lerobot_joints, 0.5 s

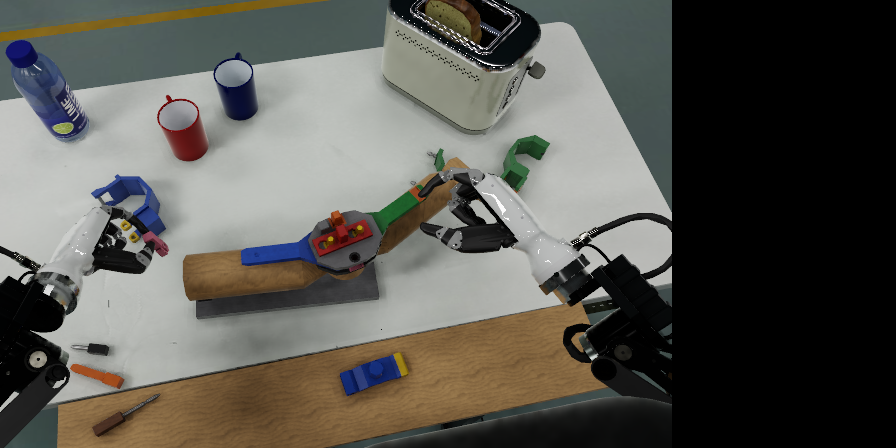R joints 10 -40 59 115 -77 -15 -5, 399 -127 282, 15 98 11, 93 -18 31, 31, tips -59 124 176, -65 177 194, -64 126 142, -82 132 131, -102 138 120. L joints -48 53 -24 -96 55 13 27, 488 226 157, 24 -80 -55, 95 31 -4, 13, tips 20 128 183, 22 179 192, 28 136 142, 50 141 136, 71 145 129. Camera 98 30 867, 46 -8 -89, -17 -99 0
{"right_j1.pos": 9.6, "right_j2.pos": -39.6, "right_j3.pos": 59.3, "right_j4.pos": 115.2, "right_j5.pos": -77.2, "right_j6.pos": -15.2, "right_j7.pos": -5.4, "right_grip.pos": 34, "right_thumb_x.pos": -58.7, "right_thumb_y.pos": 124.0, "right_thumb_z.pos": 175.7, "right_index_x.pos": -64.8, "right_index_y.pos": 177.4, "right_index_z.pos": 194.0, "right_middle_x.pos": -63.5, "right_middle_y.pos": 126.5, "right_middle_z.pos": 142.2, "right_ring_x.pos": -82.5, "right_ring_y.pos": 131.8, "right_ring_z.pos": 130.6, "right_little_x.pos": -101.6, "right_little_y.pos": 137.5, "right_little_z.pos": 119.9, "left_j1.pos": -48.1, "left_j2.pos": 53.2, "left_j3.pos": -23.7, "left_j4.pos": -96.0, "left_j5.pos": 55.3, "left_j6.pos": 12.9, "left_j7.pos": 27.3, "left_grip.pos": 14, "left_thumb_x.pos": 19.8, "left_thumb_y.pos": 128.5, "left_thumb_z.pos": 182.6, "left_index_x.pos": 21.6, "left_index_y.pos": 179.1, "left_index_z.pos": 192.4, "left_middle_x.pos": 28.3, "left_middle_y.pos": 135.8, "left_middle_z.pos": 142.4, "left_ring_x.pos": 49.6, "left_ring_y.pos": 140.7, "left_ring_z.pos": 135.6, "left_little_x.pos": 70.7, "left_little_y.pos": 144.9, "left_little_z.pos": 128.9}

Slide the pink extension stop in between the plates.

{"right_j1.pos": 18.5, "right_j2.pos": -31.6, "right_j3.pos": 51.1, "right_j4.pos": 113.6, "right_j5.pos": -85.6, "right_j6.pos": -9.5, "right_j7.pos": -15.1, "right_grip.pos": 39, "right_thumb_x.pos": -58.6, "right_thumb_y.pos": 124.2, "right_thumb_z.pos": 175.6, "right_index_x.pos": -64.8, "right_index_y.pos": 177.4, "right_index_z.pos": 194.0, "right_middle_x.pos": -63.5, "right_middle_y.pos": 126.5, "right_middle_z.pos": 142.2, "right_ring_x.pos": -82.5, "right_ring_y.pos": 131.8, "right_ring_z.pos": 130.6, "right_little_x.pos": -101.6, "right_little_y.pos": 137.5, "right_little_z.pos": 119.9, "left_j1.pos": -47.8, "left_j2.pos": 54.4, "left_j3.pos": -25.8, "left_j4.pos": -102.8, "left_j5.pos": 53.6, "left_j6.pos": 12.0, "left_j7.pos": 21.3, "left_grip.pos": 0, "left_thumb_x.pos": 19.8, "left_thumb_y.pos": 128.5, "left_thumb_z.pos": 182.7, "left_index_x.pos": 21.6, "left_index_y.pos": 179.0, "left_index_z.pos": 192.4, "left_middle_x.pos": 28.2, "left_middle_y.pos": 135.8, "left_middle_z.pos": 142.3, "left_ring_x.pos": 49.6, "left_ring_y.pos": 140.7, "left_ring_z.pos": 135.5, "left_little_x.pos": 70.7, "left_little_y.pos": 144.9, "left_little_z.pos": 128.9}
